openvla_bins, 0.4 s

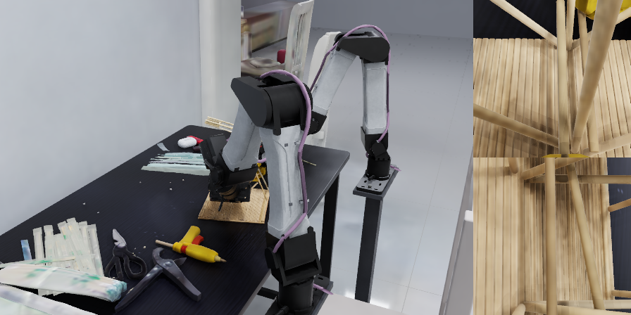R 29 53 1361, -70 68 -21, -65 -73 -20, 2. L -6 89 1274, 14 21 97, 99 4 -15, 2. Camera 625, 0 -92 -40

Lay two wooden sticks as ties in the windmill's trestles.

127 130 128 128 128 128 0 129 130 130 128 127 127 0
